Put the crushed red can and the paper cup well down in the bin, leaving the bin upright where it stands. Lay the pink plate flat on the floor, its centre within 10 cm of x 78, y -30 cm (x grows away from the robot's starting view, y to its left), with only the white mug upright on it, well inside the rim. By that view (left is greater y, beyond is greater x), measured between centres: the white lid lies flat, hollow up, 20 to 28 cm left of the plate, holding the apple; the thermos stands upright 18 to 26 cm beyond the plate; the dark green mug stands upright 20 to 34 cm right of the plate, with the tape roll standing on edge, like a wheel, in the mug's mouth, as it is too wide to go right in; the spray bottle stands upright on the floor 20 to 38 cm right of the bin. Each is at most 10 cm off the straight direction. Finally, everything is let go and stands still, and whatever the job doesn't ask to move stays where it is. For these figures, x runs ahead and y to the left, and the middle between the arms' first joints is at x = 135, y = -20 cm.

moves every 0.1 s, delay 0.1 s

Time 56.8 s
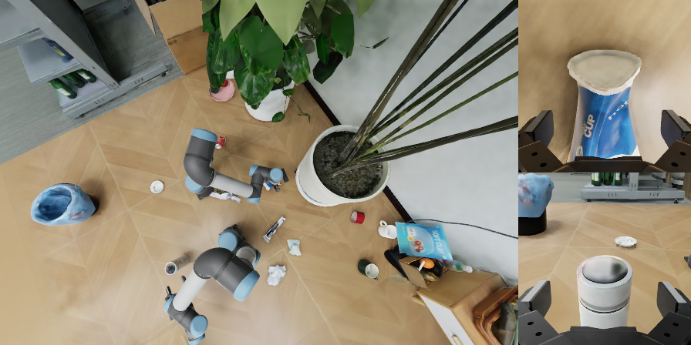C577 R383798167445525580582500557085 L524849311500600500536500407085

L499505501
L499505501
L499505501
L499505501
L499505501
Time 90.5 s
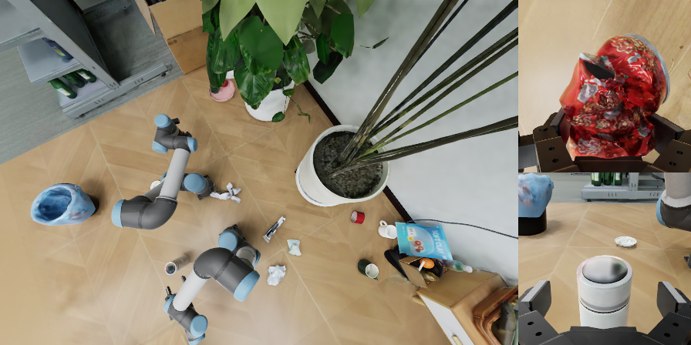C577 R383798167445525580582500557085 L370807374500600499594500534057

L465468492501488500490
L480481495501493500490
L490489498500497500490
L495494499
L497496500
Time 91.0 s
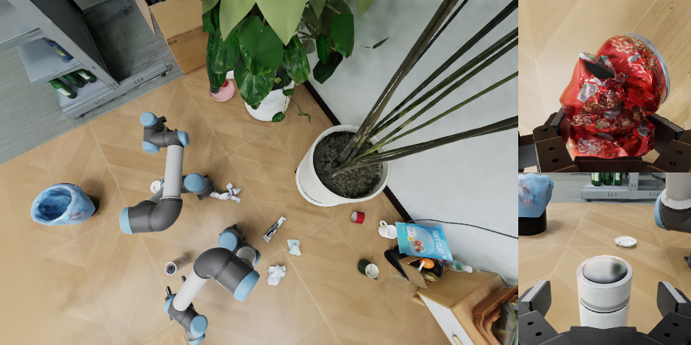C577 R383798167445525580582500557085 L361800372500600500590500544057

L499497500
L499497501
L499497501
L500497501
L500498501
L500498501
L500498501
L500498501
L500498501
L500498501
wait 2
L497497501501499500490
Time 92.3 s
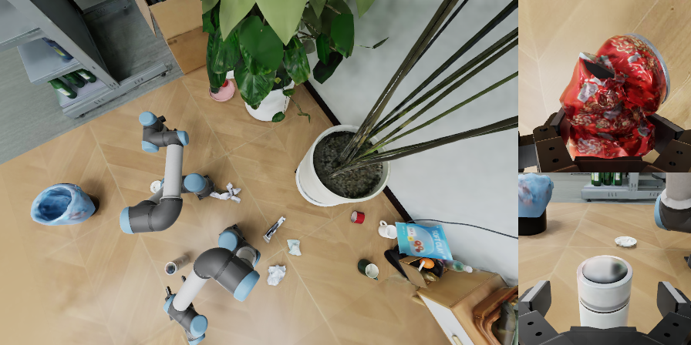C577 R383798167445525580582500557085 L361799372500600500590500544057

L489492506501497500490
L476483512502494500490
L459472520503489500490
L438462527504485501490
L415453530505480501490
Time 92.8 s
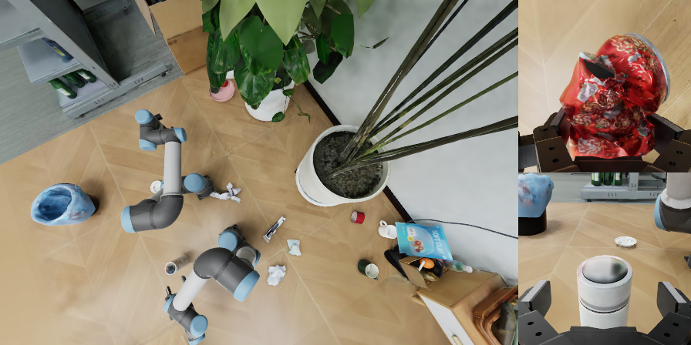C577 R383798167445525580582500557085 L354794376500600501587500549057

L389447529506476502490
L407459521504481502490
L387458514505479502490
L365458503505476503490
L388467499504481503490
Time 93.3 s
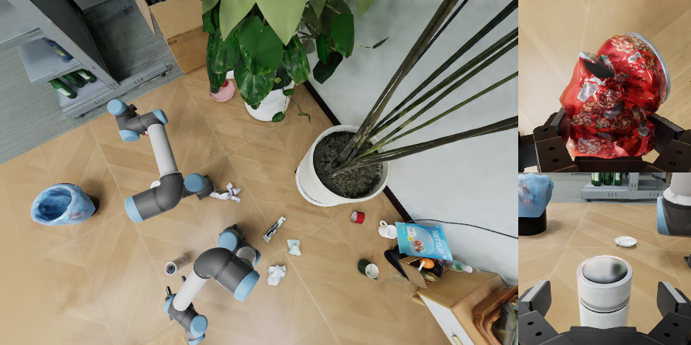C577 R383798167445525580582500557085 L325780383497600506574498567056

L363467484505477504490
L396477483503483503490
L369477464504479504490
L399484468503484503490
L370483445503479505490
